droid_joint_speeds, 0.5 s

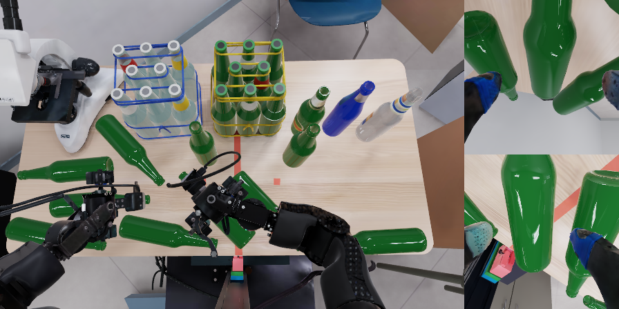R joints 41 3 -75 78 39 -26 -87, 208 47 107, 0 1 -100, 70 -71 -1, 77. L joints -35 -68 72 93 -17 -36 57, 225 349 103, 12 40 -91, -98 -7 -16, 91. Camera 155 -4 873, 25 2 -97, -1 -100 -2

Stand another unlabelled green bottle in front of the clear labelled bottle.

[0.00, -0.05, -0.03, -0.08, 0.00, 0.00, 0.01, 0.17, 0.01, 0.04, 0.02, -0.09, 0.05, 0.00, -0.06, 0.00]
